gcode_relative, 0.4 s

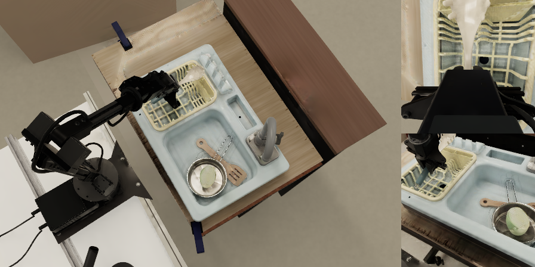R 257 101 104, 26 22 -94, -1 -97 -23, 13. Camera 110 -278 1031, 16 25 -96, 84 -54 0

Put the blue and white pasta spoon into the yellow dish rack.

G91 G1 X1.1 Y6.4 Z-11.0 A-0.3 B-0.6 C0.8 S0.0
